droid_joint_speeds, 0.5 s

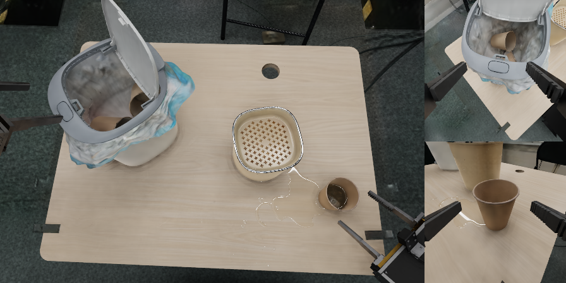R joints 104 -91 -64 -72 61 67 -86, 505 -234 82, 68 63 -38, 68 -74 -1, 89. L joints -144 -80 98 -81 -35 102 24, 632 357 309, 44 -36 -82, -65 -76 -1, 78. Camera 439 61 737, 31 3 -95, 4 -100 -2

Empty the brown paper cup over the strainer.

[0.11, -0.04, -0.02, 0.21, -0.03, -0.11, -0.09, 0.14, 0.00, 0.00, 0.00, 0.00, 0.00, 0.00, 0.00, 0.15]
